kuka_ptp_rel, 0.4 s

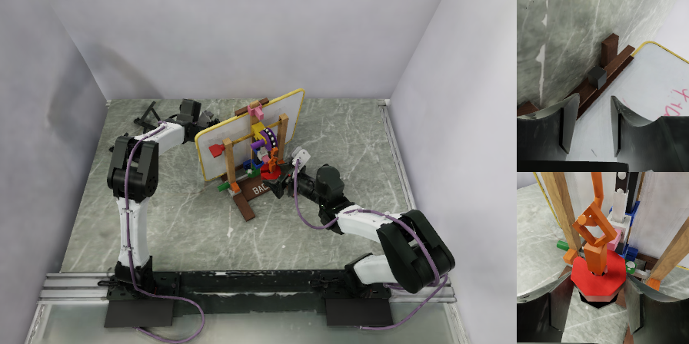R joints 28 77 22 48 -24 -3, 298 -69 154, 61 79 -11, 79 -61 0, 60. L joints -14 127 91 -20 43 -53, 449 58 75, 24 -76 -61, 32 -53 79, 39. Camera -180 -11 963, 51 -2 -86, -1 -100 1

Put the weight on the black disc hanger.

R: PTP_REL {A1 0.04, A2 0.65, A3 -0.35, A4 -0.79, A5 -0.07, A6 -0.15}
R: GRIP(19.0)
L: GRIP(40.1)
